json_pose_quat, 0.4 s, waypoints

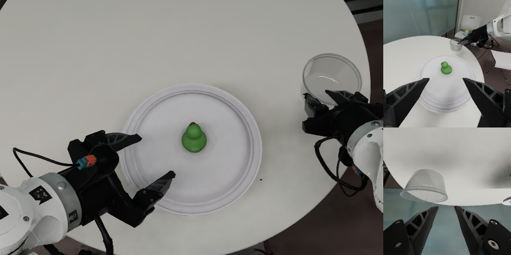R 402 -317 104, 81 -8 -58, 9 100 0, 31. L 352 23 195, 34 -72 -61, -90 -44 1, 69. Camera 168 20 750, 35 -12 -93, -31 -95 0
{"right": {"position": [0.402, -0.317, 0.104], "rotation": [0.460, 0.040, 0.887, -0.022], "gripper": 0.031}, "left": {"position": [0.352, 0.023, 0.195], "rotation": [0.237, 0.761, -0.475, 0.373], "gripper": 0.069}}

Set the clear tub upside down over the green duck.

{"right": {"rotation": [0.460, 0.039, 0.887, -0.022]}, "left": {"position": [0.350, 0.029, 0.201], "rotation": [0.235, 0.760, -0.476, 0.375], "gripper": 0.070}}
